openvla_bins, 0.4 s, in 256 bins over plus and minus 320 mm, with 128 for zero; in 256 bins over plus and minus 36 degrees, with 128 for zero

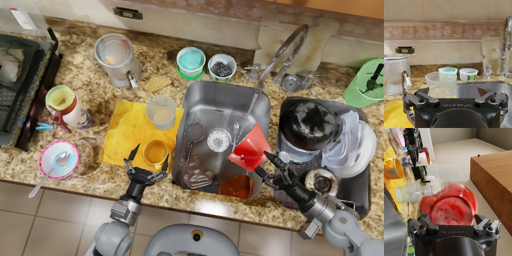R 187 85 804, -75 -65 12, 21 -41 -89, 91. L -124 67 911, 32 -84 44, 95 31 -11, 100. Camera 1265, 0 -33 -94

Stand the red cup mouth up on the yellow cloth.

116 129 116 145 104 125 125 128 128 128 128 128 128 255
